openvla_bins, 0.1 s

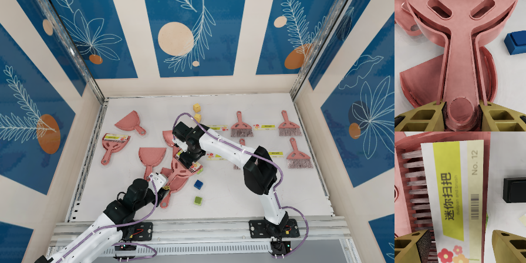R -28 132 963, -14 50 86, 68 -58 45, 53. L -142 238 933, 55 -18 82, 74 55 -37, 23. Camera 974, -1 -55 -84

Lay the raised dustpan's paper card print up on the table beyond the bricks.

128 127 128 128 128 128 147 128 128 128 128 128 128 0
